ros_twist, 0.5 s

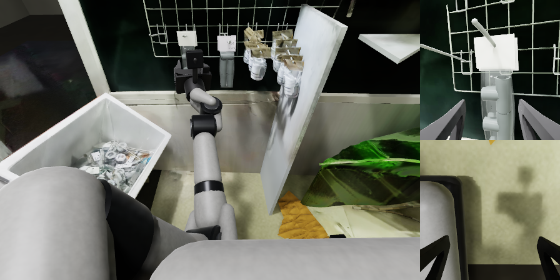R 189 -301 280, 14 -9 -99, 1 -100 9, 89. L 680 132 721, 95 20 26, 22 -97 -6, 55. Base. Camera 64 64 1012, 70 1 -72, -1 -100 -2

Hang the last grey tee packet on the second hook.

right_twist: {linear: {x: 0.000, y: 0.000, z: 0.000}, angular: {x: 0.00, y: 0.00, z: 0.00}}
right_gripper: {position: 0.089}
left_twist: {linear: {x: -0.057, y: -0.015, z: -0.005}, angular: {x: 0.01, y: 0.01, z: -0.01}}
left_gripper: {position: 0.056}
cmd_vel: {linear: {x: 0.000, y: 0.000}, angular: {z: 0.000}}
